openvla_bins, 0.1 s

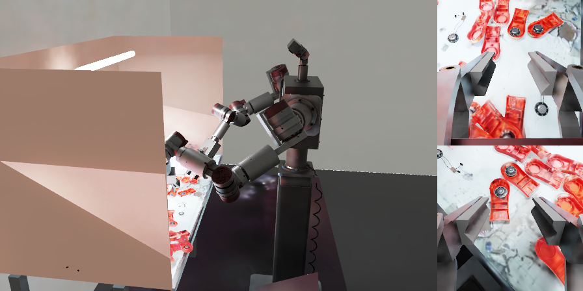R -131 145 1889, -54 83 -10, -59 -29 75, 51. L -227 196 1705, -7 47 88, 99 -4 9, 41. Camera 863, 0 -94 -34

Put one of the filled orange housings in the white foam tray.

123 140 123 126 126 128 155 128 128 128 128 128 128 129
